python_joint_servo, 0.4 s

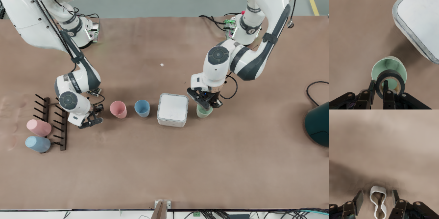R joints 12 30 4 -118 -4 137 0, 508 -376 19, -20 -8 -98, 35 -93 0, 51. L joints -15 16 -18 -118 19 136 4, 519 234 163, 10 10 -99, -75 -65 -14, 14. Camera 873 34 1054, -35 -1 -94, 0 100 -2
right.servo_j([0.207, 0.516, 0.075, -2.060, -0.077, 2.386, 0.006])
right.gripper.move(0.051)
left.servo_j([-0.270, 0.284, -0.322, -2.061, 0.339, 2.367, 0.063])
left.gripper.move(0.014)

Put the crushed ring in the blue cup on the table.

right.gripper.move(0.012)
left.servo_j([-0.270, 0.282, -0.322, -2.062, 0.339, 2.367, 0.063])
left.gripper.move(0.000)
